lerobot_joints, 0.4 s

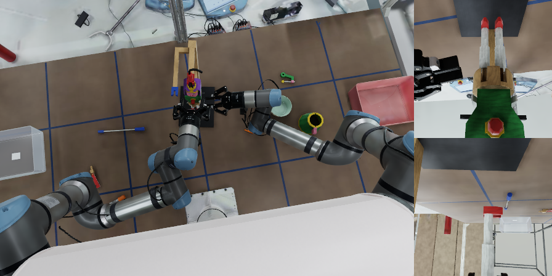R joints 41 -56 66 21 113 202, 523 -74 226, 20 95 -26, -98 21 0, 31. L joints -19 -133 -109 -102 -50 124, 503 -5 338, 84 -19 -50, 22 98 -1, 82. Camera 155 -8 1347, 18 -3 -98, -18 -98 -1
{"right_j1.pos": 40.6, "right_j2.pos": -56.1, "right_j3.pos": 66.0, "right_j4.pos": 20.5, "right_j5.pos": 113.1, "right_j6.pos": 202.4, "right_grip.pos": 35, "left_j1.pos": -18.9, "left_j2.pos": -133.2, "left_j3.pos": -109.5, "left_j4.pos": -101.6, "left_j5.pos": -49.5, "left_j6.pos": 123.9, "left_grip.pos": 94}

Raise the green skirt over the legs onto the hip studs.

{"right_j1.pos": 40.6, "right_j2.pos": -56.1, "right_j3.pos": 66.0, "right_j4.pos": 20.5, "right_j5.pos": 113.1, "right_j6.pos": 202.4, "right_grip.pos": 35, "left_j1.pos": -17.8, "left_j2.pos": -132.4, "left_j3.pos": -111.9, "left_j4.pos": -99.4, "left_j5.pos": -48.3, "left_j6.pos": 123.5, "left_grip.pos": 93}
